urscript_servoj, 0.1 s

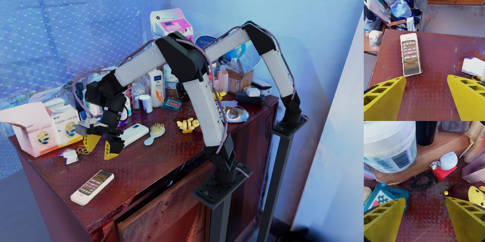R joints 30 123 88 -37 36 54, 449 -99 48, 51 -39 -77, -54 -84 7, 75. L joints 21 112 79 -50 -36 -75, 323 470 70, -12 59 -80, 99 16 -2, 76. Camera -322 770 564, 60 -63 -50, -73 -69 0
servoj([0.5150, 2.1395, 1.5290, -0.6474, 0.6338, 0.9498]) # right
rq_move(51) # right
servoj([0.3682, 1.9550, 1.3783, -0.8664, -0.6315, -1.3129]) # left
rq_move(51) # left

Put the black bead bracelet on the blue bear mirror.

servoj([0.5145, 2.1684, 1.5855, -0.6073, 0.7244, 1.0016]) # right
rq_move(50) # right
servoj([0.4510, 1.9666, 1.3704, -0.7980, -0.6875, -1.2739]) # left
rq_move(50) # left
